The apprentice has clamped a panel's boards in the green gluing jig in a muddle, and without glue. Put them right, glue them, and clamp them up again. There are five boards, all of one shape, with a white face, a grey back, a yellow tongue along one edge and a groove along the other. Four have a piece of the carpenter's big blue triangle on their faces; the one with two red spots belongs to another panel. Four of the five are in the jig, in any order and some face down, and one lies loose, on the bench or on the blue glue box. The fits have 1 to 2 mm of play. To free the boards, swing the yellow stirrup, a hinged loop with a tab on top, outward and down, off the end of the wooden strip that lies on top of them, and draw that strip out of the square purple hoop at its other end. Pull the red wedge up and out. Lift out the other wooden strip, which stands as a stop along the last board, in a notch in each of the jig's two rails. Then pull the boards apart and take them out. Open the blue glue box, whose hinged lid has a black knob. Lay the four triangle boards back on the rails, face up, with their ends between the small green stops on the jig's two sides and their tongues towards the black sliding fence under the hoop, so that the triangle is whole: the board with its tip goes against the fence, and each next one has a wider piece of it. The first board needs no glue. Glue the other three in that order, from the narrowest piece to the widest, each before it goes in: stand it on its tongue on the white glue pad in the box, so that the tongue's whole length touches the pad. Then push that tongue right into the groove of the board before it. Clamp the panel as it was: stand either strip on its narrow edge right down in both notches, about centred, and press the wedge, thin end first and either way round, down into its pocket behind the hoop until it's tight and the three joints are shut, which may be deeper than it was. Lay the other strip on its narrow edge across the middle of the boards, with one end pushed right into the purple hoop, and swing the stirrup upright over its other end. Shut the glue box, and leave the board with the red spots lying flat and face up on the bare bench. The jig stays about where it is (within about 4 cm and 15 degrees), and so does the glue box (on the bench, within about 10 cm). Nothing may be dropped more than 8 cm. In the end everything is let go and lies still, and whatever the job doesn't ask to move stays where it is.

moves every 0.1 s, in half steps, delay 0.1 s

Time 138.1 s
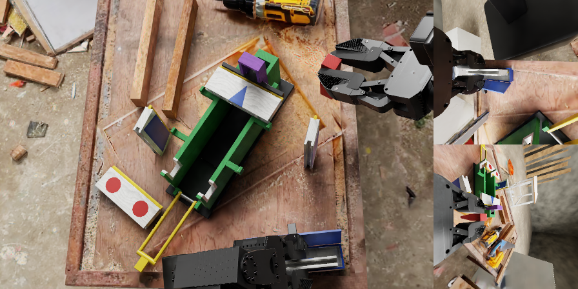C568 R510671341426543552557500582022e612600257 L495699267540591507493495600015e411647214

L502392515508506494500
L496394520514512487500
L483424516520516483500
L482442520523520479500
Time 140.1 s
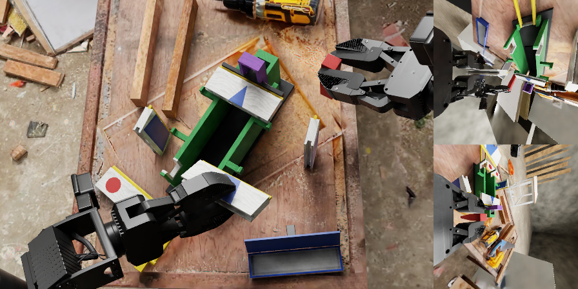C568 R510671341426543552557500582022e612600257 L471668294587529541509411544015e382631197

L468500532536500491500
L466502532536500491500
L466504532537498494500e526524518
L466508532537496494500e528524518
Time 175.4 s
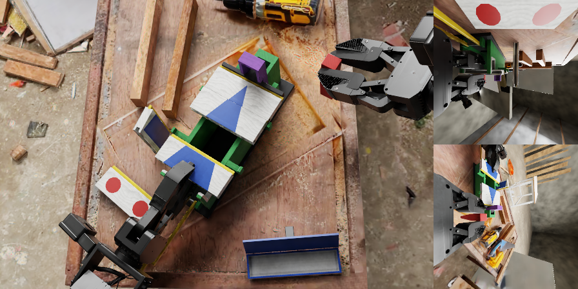C568 R510671341426543552557500582022e612600257 L454688309559500581500400500015e402644187

L499500498500500500486
L499500498500498500486
L497492497
L497482495500496500490
L500478500
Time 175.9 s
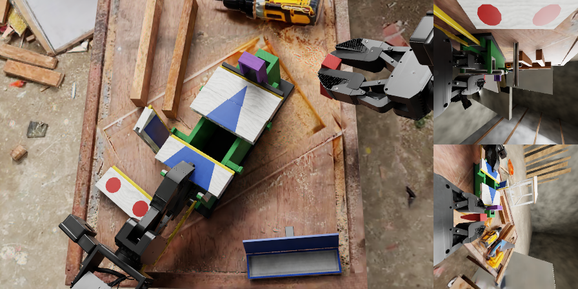C568 R510671341426543552557500582022e612600257 L453688309558501582501400501015e403645186

L504478507
L513484527
L525488543
L527488543
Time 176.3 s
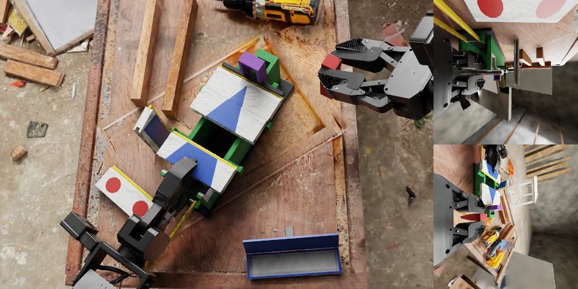C568 R510671341426543552557500582022e612600257 L456686312557501582501400501015e404645187

L523490538
L516494532
L515494527
L506498516
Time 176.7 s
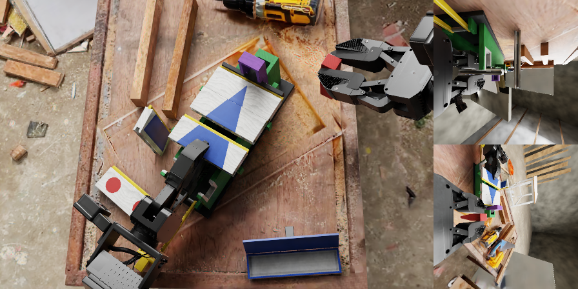C568 R510671341426543552557500582022e612600257 L461686318557501582501400501015e407647192

L499500510
L499500502
L507494498
L504494499
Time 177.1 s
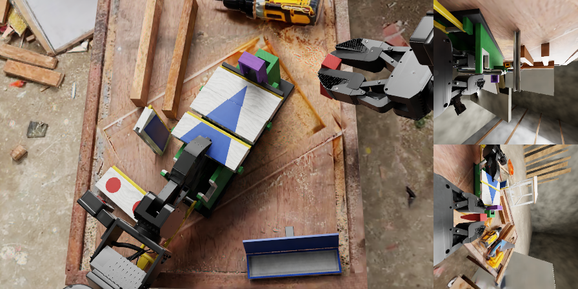C568 R510671341426543552557500582022e612600257 L461688319557501582501400501015e408648194

L499496502
L499500502
L499504502
L503504505
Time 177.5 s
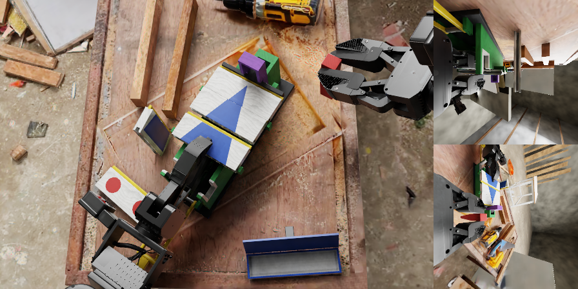C568 R510671341426543552557500582022e612600257 L461688319557500582500400500015e409648194

L506504508
L506504508
L506502508
L506502508
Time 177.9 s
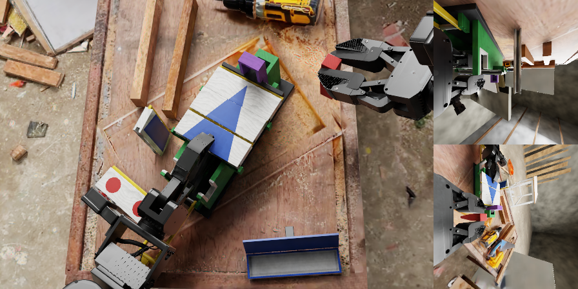C568 R510671341426543552557500582022e612600257 L462688321557499582500400499015e409648196

L506504508
L503502505
hold
hold
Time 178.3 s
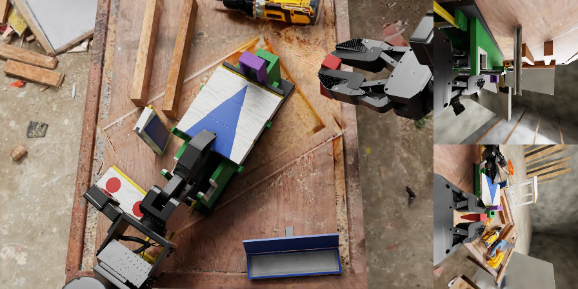C568 R510671341426543552557500582022e612600257 L463688322557499582500400499015e410649197

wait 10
L502504501498500499514
L502504501498500499514
L500502500498500499512
L498496499500500500506
L498494501
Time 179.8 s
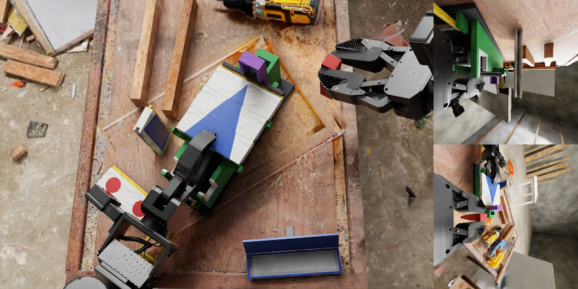C568 R510671341426543552557500582022e612600257 L463689322557501582500400501027e410649197

L498494501
L498494501
L498494501
L484492483
L473490465
L463492454
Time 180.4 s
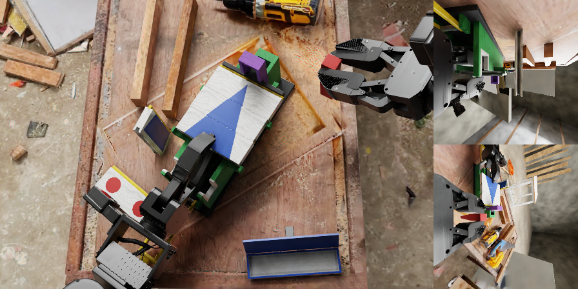C568 R510671341426543552557500582022e612600257 L461689319557501582501400501028e408648194

L465492455
L473446463
L480400474
L476392481509502507500
